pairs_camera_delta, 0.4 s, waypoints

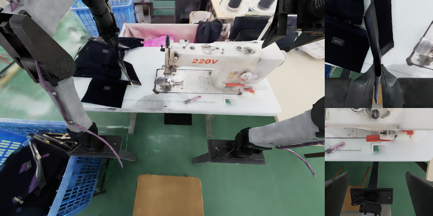R 365 -202 366, 2 -4 100, 100 4 -2, 87. L -210 -280 535, -4 16 99, 96 -28 8, 9. Camera 558, -2 -46 -89

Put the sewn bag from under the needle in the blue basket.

R: position x=+0 y=+0 z=+0 | L: position x=-96 y=+11 z=-101 rotation rx=+9.9 ry=-9.0 rz=-4.3 grip=-9
